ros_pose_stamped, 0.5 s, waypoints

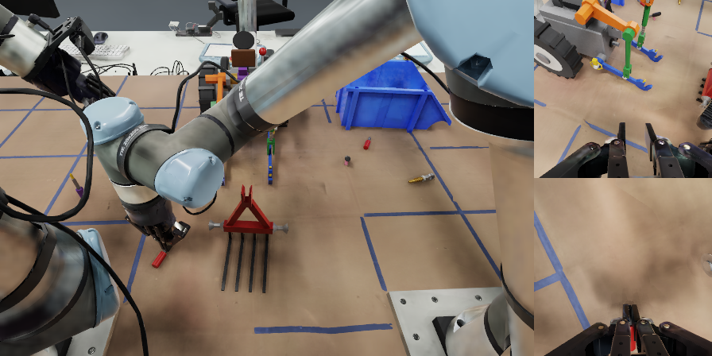R 242 178 20, 5 -2 -100, -39 -92 0, 6. L 414 244 212, 21 -57 -79, -93 -38 3, 24. Camera -127 -1 562, 71 -5 -70, -5 -100 1
right_pose: {position: {x: 0.2418, y: 0.1782, z: 0.0197}, orientation: {x: 0.980, y: -0.199, z: 0.027, w: 0.003}}
right_gripper: {position: 0.0060}
left_pose: {position: {x: 0.4137, y: 0.2443, z: 0.2119}, orientation: {x: 0.789, y: -0.525, z: 0.258, w: 0.190}}
left_gripper: {position: 0.0242}

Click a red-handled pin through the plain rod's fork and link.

right_pose: {position: {x: 0.2775, y: 0.1610, z: 0.1029}, orientation: {x: 0.954, y: -0.284, z: 0.085, w: -0.043}}
right_gripper: {position: 0.0000}
left_pose: {position: {x: 0.4117, y: 0.2153, z: 0.2361}, orientation: {x: 0.788, y: -0.424, z: 0.169, w: 0.414}}
left_gripper: {position: 0.0299}
